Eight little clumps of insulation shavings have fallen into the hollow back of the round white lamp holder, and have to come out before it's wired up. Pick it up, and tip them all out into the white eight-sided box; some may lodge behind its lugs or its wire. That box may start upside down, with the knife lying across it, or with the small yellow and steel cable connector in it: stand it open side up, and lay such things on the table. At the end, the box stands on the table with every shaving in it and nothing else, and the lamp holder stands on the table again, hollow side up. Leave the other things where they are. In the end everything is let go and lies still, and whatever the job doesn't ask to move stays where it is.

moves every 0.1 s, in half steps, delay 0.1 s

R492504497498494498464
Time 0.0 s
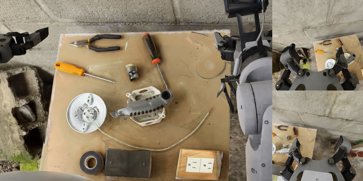C569 R517676336496559581600498507121e518671213 L399670348520556580597500476121e376667226

R485506493498490496464
R471512488493480492476
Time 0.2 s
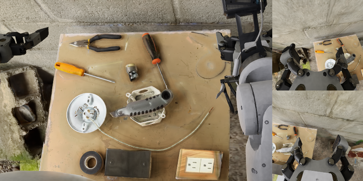C569 R515677336494560580599497511090e518671213 L399670348520556580597500476121e376667226

R459518483491470489494
R455520481491466487500
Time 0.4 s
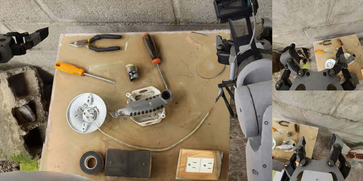C569 R511679334487563577597494521085e521670213 L399670348520556580597500476121e376667226

R452522479489466487500
R452524479489466485500
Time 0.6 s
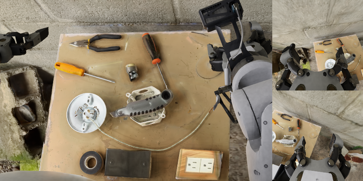C569 R506681331481566572594490534085e524670213 L399670348520556580597500476121e376667226

R453524481491466485500
R453526481489464487500
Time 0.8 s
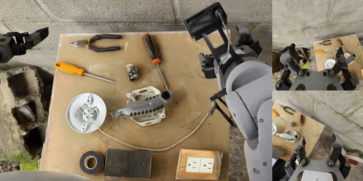C569 R500684329476570567588487546085e526669215 L399670348520556580597500476121e376667226

R453526481489464487500e542488527
R457524483489466485500e545486533
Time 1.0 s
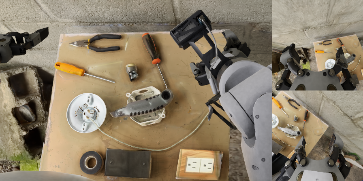C569 R496686328471573562583486555085e529668216 L399670348520556580597500476121e376667226

R459526481489464485500
R457524483491464487500
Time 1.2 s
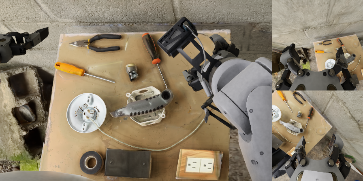C569 R490689325466578553571484568085e533667220 L399670348520556580597500476121e376667226

R457526485491466485500
R455526485489466485500e534482550
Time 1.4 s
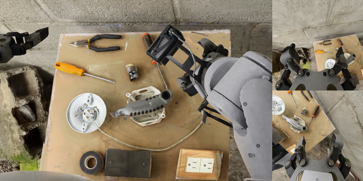C569 R486692323464581546561483577085e535666224 L399670348520556580597500476121e376667226

R455526485489464487500e538476555
R463528485491464485500
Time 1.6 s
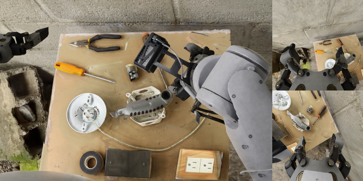C569 R480694321462585538550484585085e537664229 L399670348520556580597500476121e376667226

R461528485491466485500
R457528485489466487500e512478561
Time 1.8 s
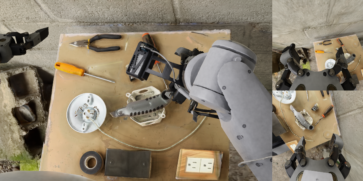C569 R478697319463587532541485590085e538663233 L399670348520556580597500476121e376667226

R453526487489464487500e515472569
R465528489491464483500
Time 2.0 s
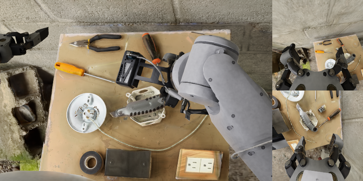C569 R471701317463591521525488596085e539661241 L399670348520556580597500476121e376667226

R461528489491466485500
R455526489491466489500e489476563
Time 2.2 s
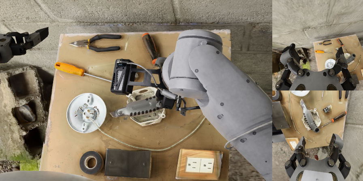C569 R469703315466593515515489598085e538659245 L399670348520556580597500476121e376667226

R459522491491470491500e495470563
R480516497495478490500
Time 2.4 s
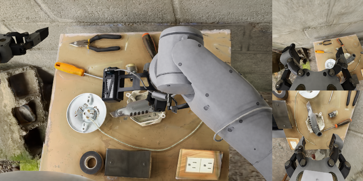C569 R463706313468595506500494600085e537657252 L399670348520556580597500476121e376667226

R482514497495482492500
R479512493496484494500e497476538
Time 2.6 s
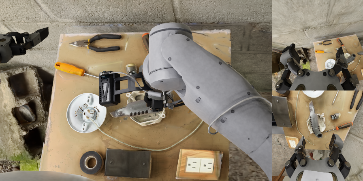C569 R462708313471596503494495600085e536655256 L399670348520556580597500476121e376667226

R482510495496488494500e503470542
R494508500498490494500
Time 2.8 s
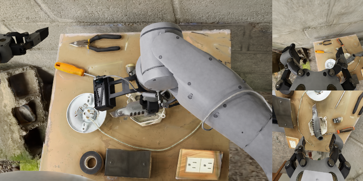C569 R459709312472596499489497599085e535653259 L399670348520556580597500476121e376667226

R494508502498490494500
R490506499498494498500e504476526
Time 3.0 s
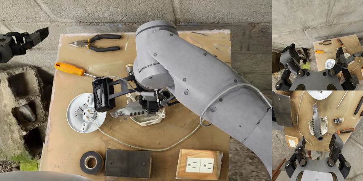C569 R460710312474596498486498599085e535651261 L399670348520556580597500476121e376667226

R490504499498494498500e508470529
R498506500500492494500
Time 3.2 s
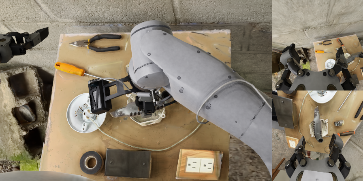C569 R457710311474596496484499599085e535650264 L399670348520556580597500476121e376667226

R496508500500492496500
R494504498e499482518
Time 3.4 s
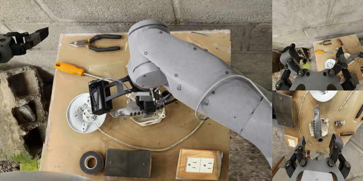C569 R458711311476597496481500598085e535648266 L399670348520556580597500476121e376667226

Re505482516
R504500506
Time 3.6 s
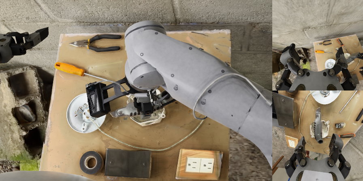C569 R456711311475597495479500598085e535647267 L399670348520556580597500476121e376667226

R504500502
hold
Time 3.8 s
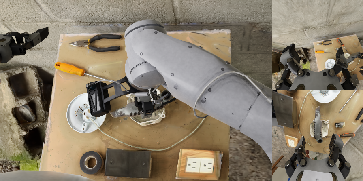C569 R457711311476597495479500598085e535646268 L399670348520556580597500476121e376667226

hold
hold
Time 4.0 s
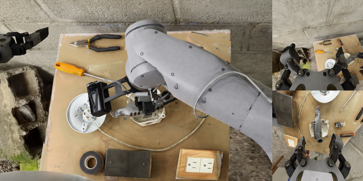C569 R457711311476597495480500598085e535646268 L399670348520556580597500476121e376667226

hold
R498506500500500500479
R498512500500500500479
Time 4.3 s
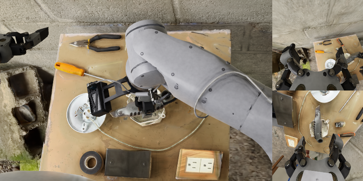C569 R457711311476597495480500598081e535646267 L399670348520556580597500476121e376667226

R498522498500500498487e501484514
R494530494e501482518
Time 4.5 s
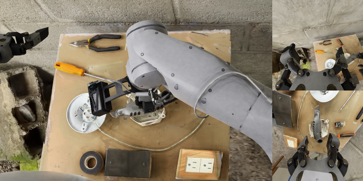C569 R456713311475597495480500598064e535645268 L399670348520556580597500476121e376667226

R500530500
R500530500
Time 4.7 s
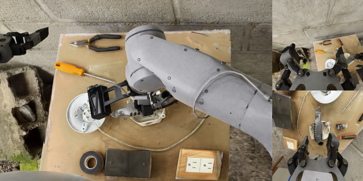C569 R456716311476597495480500598064e535644269 L399670348520556580597500476121e376667226

R496530498
R496530496e494496506
